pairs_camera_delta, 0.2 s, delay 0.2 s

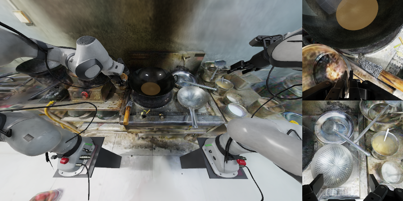R 523 -173 527, -1 15 99, 100 3 0, 88. L -223 -126 663, 11 33 94, 51 79 -34, 6. Camera 645, 0 -63 -77

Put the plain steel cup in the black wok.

L: position x=+114 y=-48 z=+47 rotation rx=+4.8 ry=+5.8 rz=+9.9 grip=-6
